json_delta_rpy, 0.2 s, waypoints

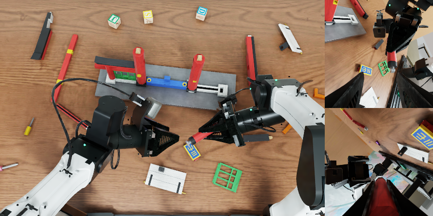R 232 -80 133, -20 91 -36, -61 -40 -69, 19. L 224 10 144, 17 -89 -42, -58 -43 69, 54. Camera 31 37 885, 33 -1 -94, 1 -100 1

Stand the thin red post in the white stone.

{"right": {"position": {"x": -13.9, "y": -15.1, "z": 2.7}, "rotation": {"roll": -0.8, "pitch": -8.0, "yaw": 3.5}, "grip": 0.07}, "left": {"position": {"x": 9.9, "y": 24.4, "z": 14.5}, "rotation": {"roll": 2.0, "pitch": -6.5, "yaw": 0.9}, "grip": 0.58}}
